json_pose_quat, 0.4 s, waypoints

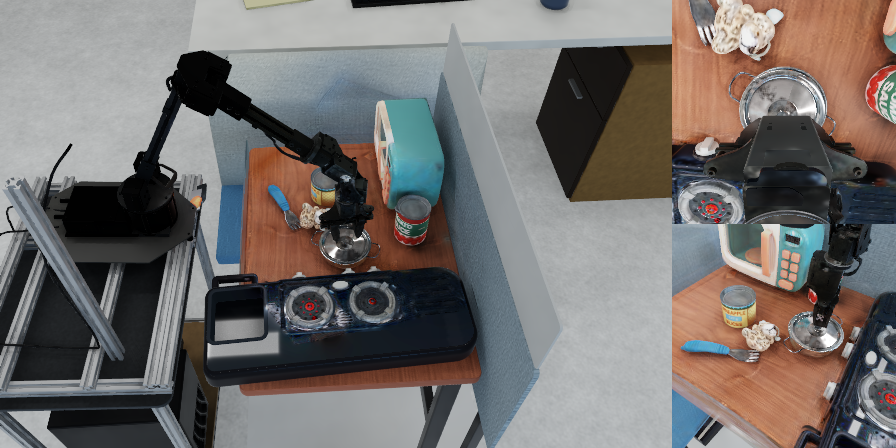R 362 -38 75, 2 1 -100, 98 20 2, 30. Camera 323 -728 949, 2 63 -78, 100 -2 1
{"arm": {"position": [0.362, -0.038, 0.075], "rotation": [0.004, 0.631, 0.776, 0.009], "gripper": 0.030}}

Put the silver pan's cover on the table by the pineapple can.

{"arm": {"position": [0.359, -0.033, 0.049], "rotation": [-0.007, 0.628, 0.778, 0.002]}}
